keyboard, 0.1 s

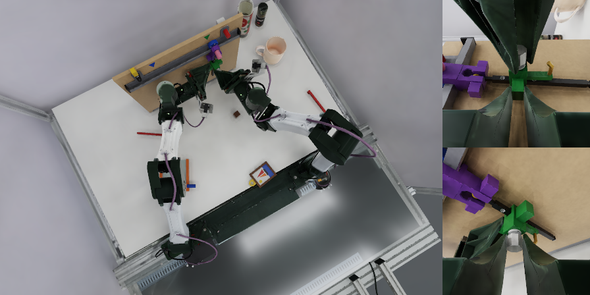R 1 775 370, -52 -1 85, 55 76 35, 18. L -42 777 382, 87 0 49, 0 100 0, 14. Camera 958, 1 99 12, 100 -1 0

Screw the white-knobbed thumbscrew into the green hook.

R> k2 j3 x18 L> x14
